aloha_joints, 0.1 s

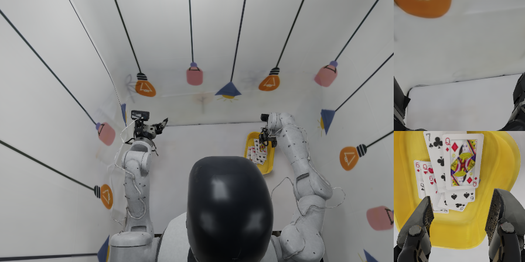R joints -26 -56 40 -57 -33 21 87, 522 -322 94, 4 3 -100, -12 -99 -4, 60. L joints 72 -83 -93 -118 76 -5 -53, 556 246 339, 95 -14 -26, -14 -99 2, 120. Camera 15 35 1258, 45 1 -89, -2 -100 -2
[1.255, -1.451, -1.626, -2.065, 1.318, -0.082, -0.934, 1.00, -0.447, -0.972, 0.699, -0.999, -0.567, 0.367, 1.521, 0.50]

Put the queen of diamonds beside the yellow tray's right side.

[1.255, -1.451, -1.626, -2.065, 1.318, -0.082, -0.934, 1.00, -0.432, -1.009, 0.683, -0.924, -0.571, 0.345, 1.520, 0.49]
